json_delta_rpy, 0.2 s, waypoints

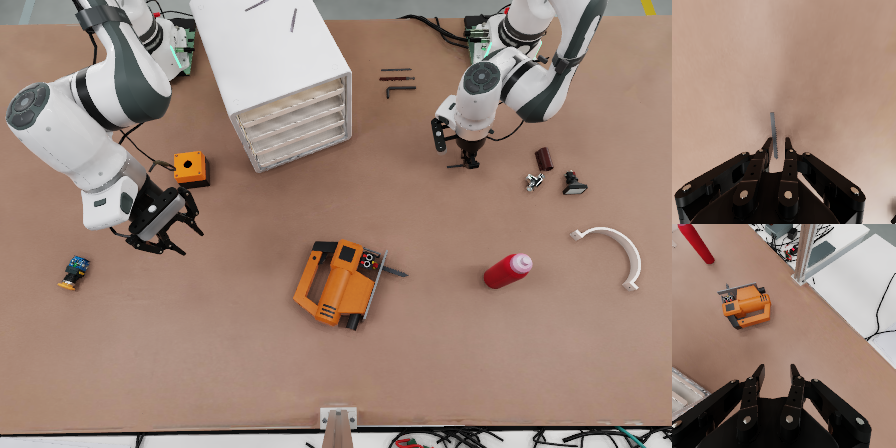R 629 -281 257, 23 30 -93, 79 -61 0, 45. L 326 374 19, -2 20 -98, -100 -8 1, 23. Camera 868 15 1010, -34 -1 -94, 1 100 -1

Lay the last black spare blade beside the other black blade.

{"right": {"position": {"x": 0.4, "y": 0.4, "z": -0.1}, "rotation": {"roll": 0.1, "pitch": 0.2, "yaw": 0.3}, "grip": 0.50}, "left": {"position": {"x": 8.2, "y": -3.5, "z": -10.9}, "rotation": {"roll": 0.3, "pitch": -0.2, "yaw": 1.5}}}
